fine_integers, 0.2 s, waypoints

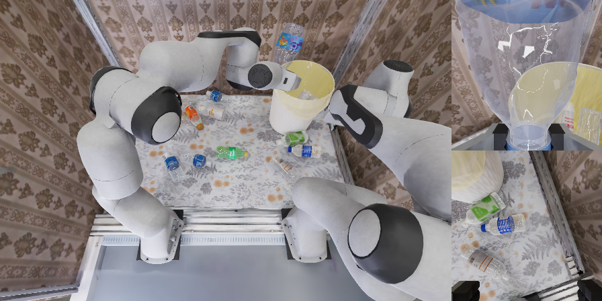R 272 -431 309, -2 -1 -100, -34 -94 2, 78. L 519 -195 364, 71 -39 -59, -49 -87 -1, 30. Camera -169 6 952, 49 2 -87, 0 -100 -3
27232,-43114,30919,30788,-5412,-318,7800,51945,-19474,36369,25340,-6657,12862,2985

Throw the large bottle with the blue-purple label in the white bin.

27227,-43127,30920,30780,-5429,-319,7800,56236,-27698,34601,24488,-6611,13640,2482
